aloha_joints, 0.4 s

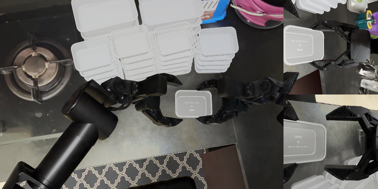R joints -9 -65 33 -106 -20 15 49, 367 -220 99, 13 63 -77, 98 -20 0, 80. L joints -33 11 -51 -83 -2 21 -61, 375 -174 125, -17 -80 -57, -98 21 -1, 103. Camera 200 -12 1023, 24 -5 -97, -18 -98 0
[-0.573, 0.199, -0.888, -1.445, -0.041, 0.370, -1.069, 1.00, -0.155, -1.143, 0.573, -1.852, -0.355, 0.259, 0.849, 0.78]

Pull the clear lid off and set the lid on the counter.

[-0.607, 0.210, -0.939, -1.433, 0.011, 0.373, -1.026, 1.00, -0.156, -1.132, 0.577, -1.850, -0.350, 0.262, 0.844, 0.39]
